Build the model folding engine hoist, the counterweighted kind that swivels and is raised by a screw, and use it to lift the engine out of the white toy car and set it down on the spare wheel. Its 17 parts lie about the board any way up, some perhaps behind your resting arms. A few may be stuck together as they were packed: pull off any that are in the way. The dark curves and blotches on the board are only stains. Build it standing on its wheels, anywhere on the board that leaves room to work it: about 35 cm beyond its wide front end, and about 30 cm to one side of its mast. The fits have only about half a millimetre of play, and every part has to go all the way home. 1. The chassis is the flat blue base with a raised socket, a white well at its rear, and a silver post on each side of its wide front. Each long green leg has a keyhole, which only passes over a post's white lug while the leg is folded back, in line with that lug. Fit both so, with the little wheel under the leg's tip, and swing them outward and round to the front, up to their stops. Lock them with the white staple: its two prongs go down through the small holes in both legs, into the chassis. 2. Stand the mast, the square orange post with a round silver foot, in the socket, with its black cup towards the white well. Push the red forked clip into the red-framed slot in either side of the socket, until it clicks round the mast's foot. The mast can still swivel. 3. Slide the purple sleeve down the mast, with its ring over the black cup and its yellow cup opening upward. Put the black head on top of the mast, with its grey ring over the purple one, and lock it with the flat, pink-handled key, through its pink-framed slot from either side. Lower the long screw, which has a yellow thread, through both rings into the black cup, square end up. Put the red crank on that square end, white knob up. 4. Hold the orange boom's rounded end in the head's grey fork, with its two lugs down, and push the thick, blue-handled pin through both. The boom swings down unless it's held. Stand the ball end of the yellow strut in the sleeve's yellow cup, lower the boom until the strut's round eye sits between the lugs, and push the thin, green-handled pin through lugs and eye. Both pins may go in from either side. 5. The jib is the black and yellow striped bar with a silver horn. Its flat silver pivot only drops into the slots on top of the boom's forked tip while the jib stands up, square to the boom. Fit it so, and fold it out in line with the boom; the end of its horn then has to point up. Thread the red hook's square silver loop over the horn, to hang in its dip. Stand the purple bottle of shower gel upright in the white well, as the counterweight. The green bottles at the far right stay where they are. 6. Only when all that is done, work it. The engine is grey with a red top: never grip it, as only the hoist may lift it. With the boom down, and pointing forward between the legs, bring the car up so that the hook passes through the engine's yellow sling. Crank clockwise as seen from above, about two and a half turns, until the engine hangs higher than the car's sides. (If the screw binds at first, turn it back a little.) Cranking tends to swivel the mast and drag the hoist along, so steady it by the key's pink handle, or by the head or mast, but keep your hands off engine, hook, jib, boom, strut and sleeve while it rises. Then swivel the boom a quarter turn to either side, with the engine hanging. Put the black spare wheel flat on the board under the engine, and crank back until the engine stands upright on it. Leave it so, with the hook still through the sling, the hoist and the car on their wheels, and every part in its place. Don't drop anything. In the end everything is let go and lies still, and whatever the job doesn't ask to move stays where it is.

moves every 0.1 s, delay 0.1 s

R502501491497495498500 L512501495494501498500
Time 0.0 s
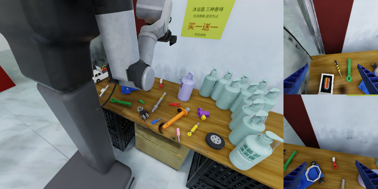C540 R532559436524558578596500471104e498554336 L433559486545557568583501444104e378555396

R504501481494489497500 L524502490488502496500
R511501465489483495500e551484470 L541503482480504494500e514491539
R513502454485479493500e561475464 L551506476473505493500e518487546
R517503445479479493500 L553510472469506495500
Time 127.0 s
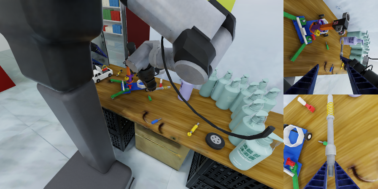C540 R513609399517589542542532415016e538525319 L449580420579558520560420494059e329520408

R485440539504522524490
R484441539504521524490
R485441539504520523490
R485441540505519523490
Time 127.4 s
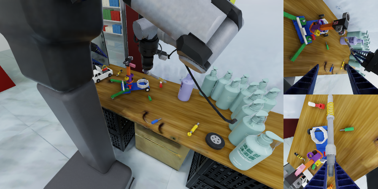C540 R506586413498591542498541409016e542523327 L449580420579558520560420494059e329520408

R482442539505519523490e496510521
R483444538504520523490e492515525
R480444537504521524490
R480445537503522524490
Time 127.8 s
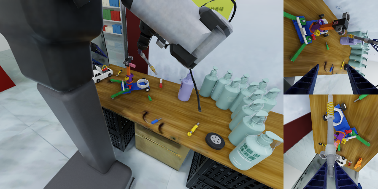C540 R498564428481585549457537418016e540526337 L449580420579558520560420494059e329520408

R476446536502522524490
R474446536501523524490
R472449534501522524490e483507543
R473453533501521523490e481506542
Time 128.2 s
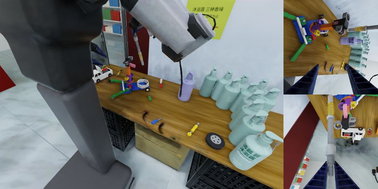C540 R488543442471576558421515440016e536529351 L449580420579558520560420494059e329520408

R479473524500516517490
R485489517500510511490
R491499507500504505490
R495499502
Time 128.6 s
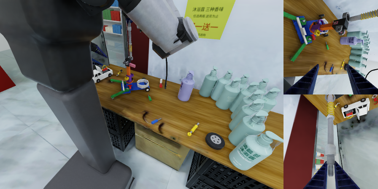C540 R482536449468571563411500455016e531531359 L449580420579558520560420494059e329520408

R498499500
R497499500
R497499500
R498499500
hold
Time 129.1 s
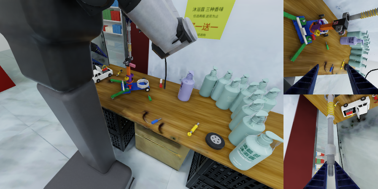C540 R482536450468571563411500455016e530532358 L449580420579558520560420494059e329520408

hold
R499508500
R499516501501500500490
R500525500
R500528499
R500531499
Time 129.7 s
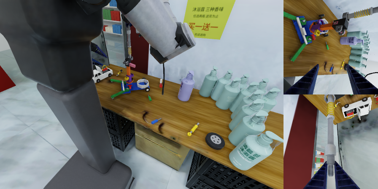C540 R481543450468570564411501454016e528536355 L449580420579558520560420494059e329520408

R500531500
R500531499
R501532499e486515484
R501532499e485515485
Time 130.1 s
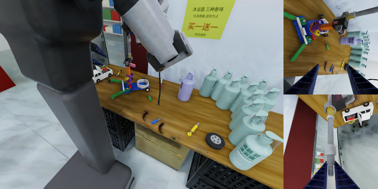C540 R481555450468570564411502454016e525540348 L449580420579558520560420494059e329520408

R500531499
R500528499
R500526499
R501515499
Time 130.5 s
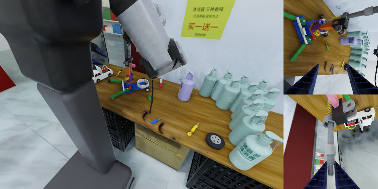C540 R481566450468570564411501454016e521544344 L449580420579558520560420494059e329520408

R501506499
hold
hold
R502502500501500500490
R503504500
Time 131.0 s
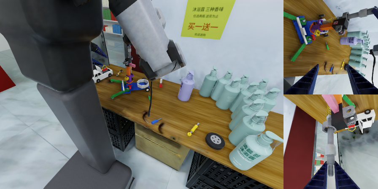C540 R481567450468569564411501454016e520545342 L449580420579558520560420494059e329520408

R503506499
R503505499
R502505499
R502505499
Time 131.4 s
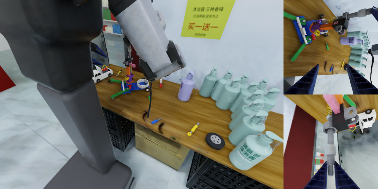C540 R481568450468569565411501454016e520545341 L449580420579558520560420494059e329520408

R501506499
R501508500
R501509500
R501508499
